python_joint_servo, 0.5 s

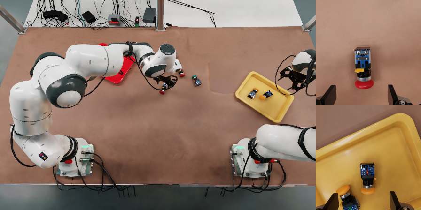R joints -19 -10 -13 -149 0 140 32, 371 -742 170, 0 0 -100, -88 -48 0, 72. L joints -40 36 -16 -96 15 130 -39, 403 -13 99, 0 1 -100, -40 -92 0, 73. Camera -76 14 1034, 34 1 -94, 1 -100 -1
right.servo_j([-0.326, -0.172, -0.218, -2.603, -0.009, 2.438, 0.555])
right.gripper.move(0.072)
left.servo_j([-0.695, 0.626, -0.287, -1.677, 0.261, 2.263, -0.686])
left.gripper.move(0.073)

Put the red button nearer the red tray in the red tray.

right.gripper.move(0.073)
left.servo_j([-0.702, 0.751, -0.262, -1.559, 0.273, 2.270, -0.687])
